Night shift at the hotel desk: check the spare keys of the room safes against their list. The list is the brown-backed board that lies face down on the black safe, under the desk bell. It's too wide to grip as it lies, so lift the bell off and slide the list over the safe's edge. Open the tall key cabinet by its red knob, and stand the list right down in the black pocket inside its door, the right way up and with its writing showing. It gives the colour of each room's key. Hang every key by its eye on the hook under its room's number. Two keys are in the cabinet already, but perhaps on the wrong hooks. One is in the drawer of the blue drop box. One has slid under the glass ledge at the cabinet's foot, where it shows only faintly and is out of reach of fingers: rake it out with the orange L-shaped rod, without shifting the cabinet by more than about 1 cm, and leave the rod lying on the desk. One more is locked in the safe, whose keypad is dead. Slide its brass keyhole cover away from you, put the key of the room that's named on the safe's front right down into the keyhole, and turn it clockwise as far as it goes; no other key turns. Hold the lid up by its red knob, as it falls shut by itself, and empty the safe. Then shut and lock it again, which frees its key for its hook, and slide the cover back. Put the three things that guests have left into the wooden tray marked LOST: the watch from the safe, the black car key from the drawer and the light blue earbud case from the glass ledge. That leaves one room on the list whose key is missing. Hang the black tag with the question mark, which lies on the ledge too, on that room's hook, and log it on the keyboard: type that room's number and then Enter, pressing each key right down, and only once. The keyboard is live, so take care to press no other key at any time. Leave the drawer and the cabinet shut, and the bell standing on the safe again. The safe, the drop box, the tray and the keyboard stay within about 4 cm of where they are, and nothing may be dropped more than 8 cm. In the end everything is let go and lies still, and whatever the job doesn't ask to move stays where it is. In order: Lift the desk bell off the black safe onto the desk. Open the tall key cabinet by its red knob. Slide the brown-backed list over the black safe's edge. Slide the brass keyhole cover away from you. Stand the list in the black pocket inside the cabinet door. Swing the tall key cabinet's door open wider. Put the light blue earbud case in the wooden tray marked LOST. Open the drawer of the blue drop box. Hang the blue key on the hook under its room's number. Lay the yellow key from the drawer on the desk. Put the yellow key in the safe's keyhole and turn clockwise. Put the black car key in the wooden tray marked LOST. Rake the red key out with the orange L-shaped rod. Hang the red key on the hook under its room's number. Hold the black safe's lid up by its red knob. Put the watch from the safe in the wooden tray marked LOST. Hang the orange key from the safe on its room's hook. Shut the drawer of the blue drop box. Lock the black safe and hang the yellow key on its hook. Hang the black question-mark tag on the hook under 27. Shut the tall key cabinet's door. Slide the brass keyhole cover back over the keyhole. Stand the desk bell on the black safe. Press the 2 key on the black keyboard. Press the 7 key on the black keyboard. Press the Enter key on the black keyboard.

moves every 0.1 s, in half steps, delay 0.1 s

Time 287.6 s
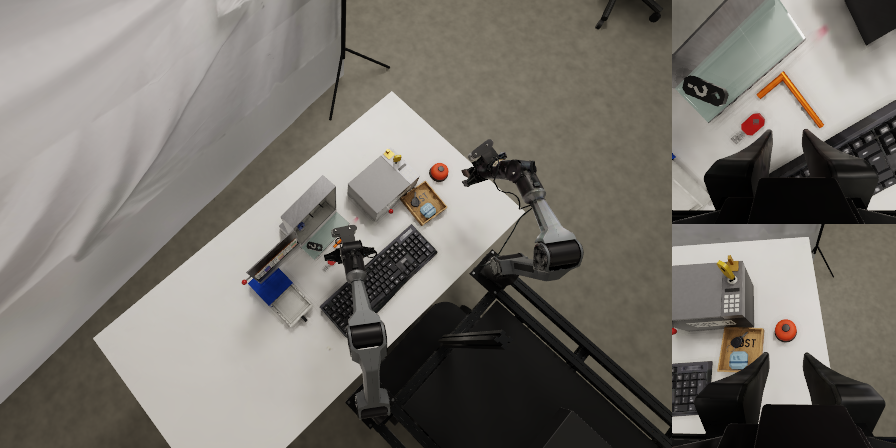C573 R602811389467585541579501561039 L502846323498599516599500512036

L467494497504552501505
L467494497503552503500
L466496496503552503500
L467496494501552501500
L467498494501552501500
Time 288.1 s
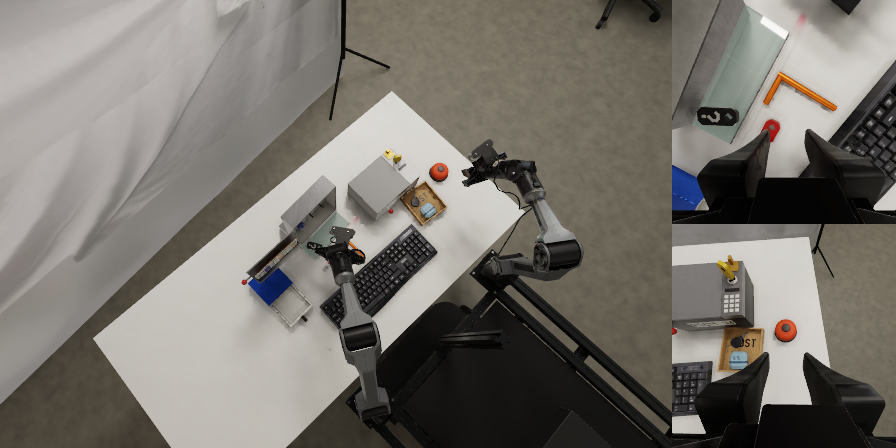C573 R602811389467585541579501561039 L496845323504598518597500476042

L471500493499546501500
L477500495499536501500
L480500495500530500500
L481500497500528500500
L480500495500530500500
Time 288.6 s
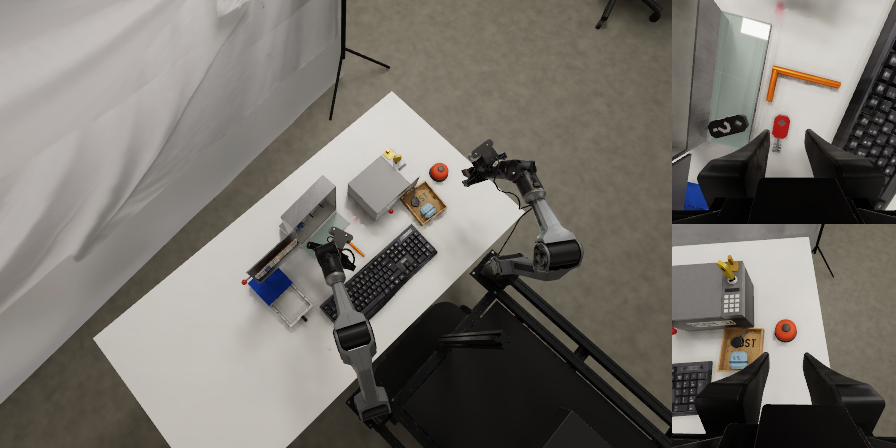C573 R602811389467585541579501561039 L491845321508598515587500450042

L483500498500522500500
L486500498500520500500
L486502498500518500500
L490500499500514500500
L493500499501508499500
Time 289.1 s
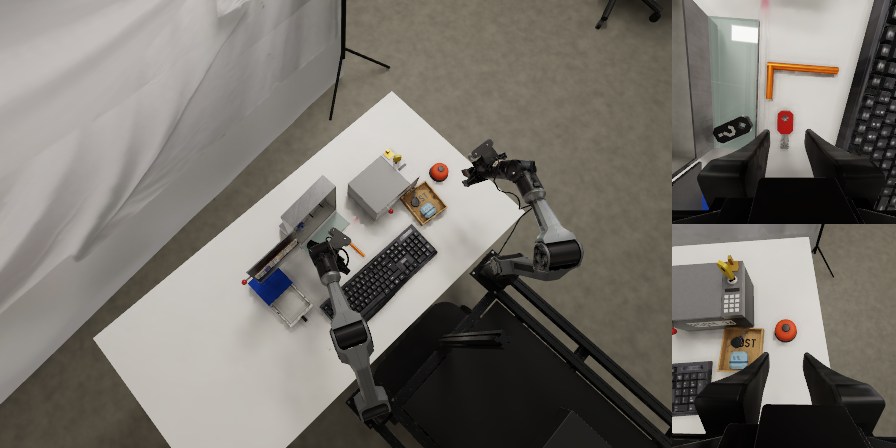C573 R602811389467585541579501561039 L489845321510599514578500438042

L494500500
L496500502
L496500502
L496500502
hold
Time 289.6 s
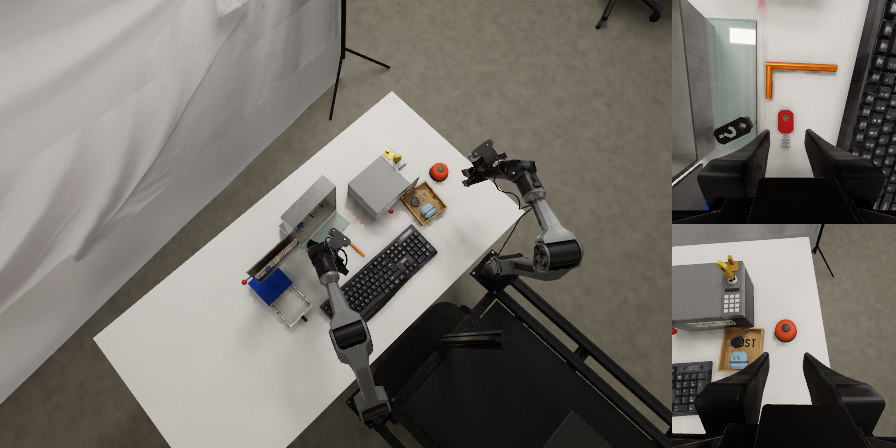C573 R602811389467585541579501561039 L489845321511598514577500436042

hold
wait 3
L500512500
L501524501
L502540504501498501500
L503546503
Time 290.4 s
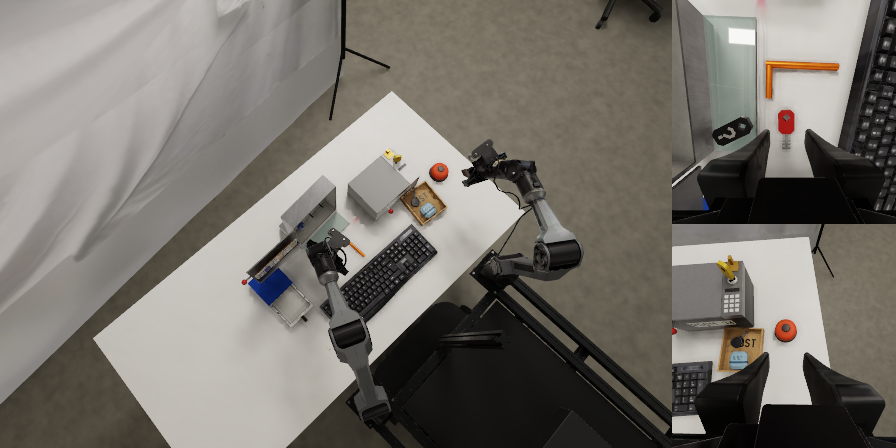C573 R602811389467585541579501561039 L488847321512598513576499436042

L503546506
L502538507501500501496
L503532506
L504526504
L504522504
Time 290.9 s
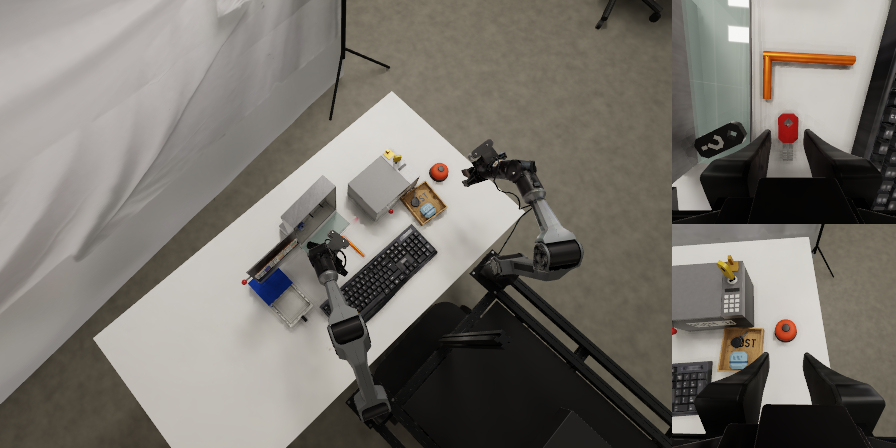C573 R602811389467585541579501561039 L488855321512598513577500436039

L504522504
L506522503
L506518503
L506514503
L506510503
